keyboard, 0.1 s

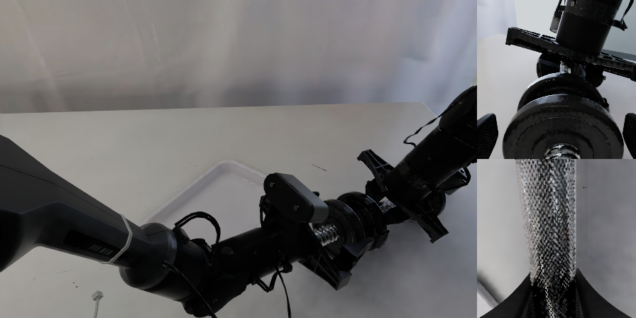R 214 410 367, -28 94 17, 44 28 -85, 25. L 129 359 314, 84 18 51, 52 1 -86, 99. Camera 462, -2 61 79, 100 4 0

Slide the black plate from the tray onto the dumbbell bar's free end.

R> x25
